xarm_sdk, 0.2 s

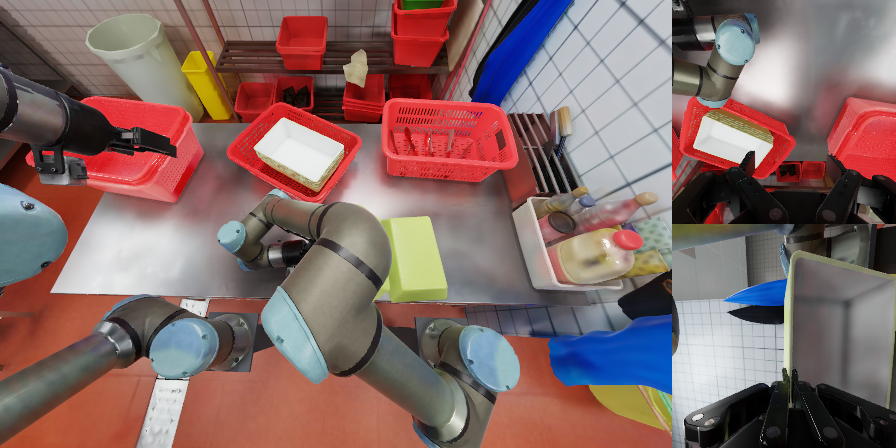R 258 -16 154, 7 -97 24, 2 -24 -97, 4. L 374 381 406, 47 -1 -88, 2 100 0, 87. Camera 57 -12 753, 41 2 -91, 2 -100 -1
right.set_servo_cartesian([257.9, -16.2, 154.3, -76.3, 0.2, -175.9])
right.set_gripper_position(35)
left.set_servo_cartesian([373.8, 381.2, 406.4, 180.0, 28.0, 178.8])
left.set_gripper_position(844)

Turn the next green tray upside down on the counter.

right.set_servo_cartesian([255.6, 8.4, 133.9, -81.4, -0.2, -175.8])
right.set_gripper_position(0)
